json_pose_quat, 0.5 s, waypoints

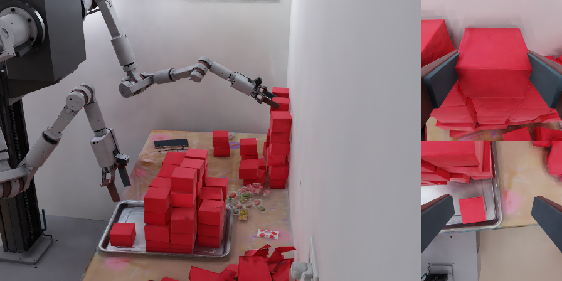R 389 -407 208, 25 1 -97, -3 -100 -2, 78. L 784 254 273, 88 2 -47, 3 -100 0, 61. Camera 886 -1699 990, -17 90 -41, 98 18 0
{"right": {"position": [0.389, -0.407, 0.208], "rotation": [0.006, -0.992, 0.015, -0.127], "gripper": 0.078}, "left": {"position": [0.784, 0.254, 0.273], "rotation": [0.007, -0.856, -0.011, -0.517], "gripper": 0.061}}

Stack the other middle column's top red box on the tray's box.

{"right": {"position": [0.390, -0.407, 0.208], "rotation": [0.006, -0.992, 0.015, -0.126]}, "left": {"position": [0.782, 0.254, 0.296], "rotation": [0.007, -0.857, -0.012, -0.515], "gripper": 0.054}}
